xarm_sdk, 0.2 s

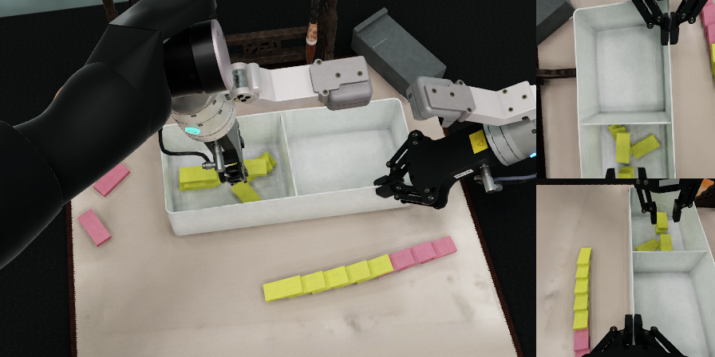R 490 -141 69, 0 76 -64, 100 0 0, 2. L 544 21 84, 15 -18 -97, -99 -1 -15, 28. Camera 161 35 804, 44 -6 -90, -13 -99 0
right.set_servo_cartesian([490.2, -141.0, 69.0, 179.8, -49.9, 90.3])
right.set_gripper_position(25)
left.set_servo_cartesian([543.5, 20.7, 83.7, -171.3, -10.3, -90.7])
left.set_gripper_position(334)

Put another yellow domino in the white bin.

right.set_servo_cartesian([490.3, -141.2, 69.0, 179.8, -49.8, 90.4])
right.set_gripper_position(0)
left.set_servo_cartesian([513.8, 20.0, 102.6, -172.8, -11.2, -90.4])
left.set_gripper_position(329)
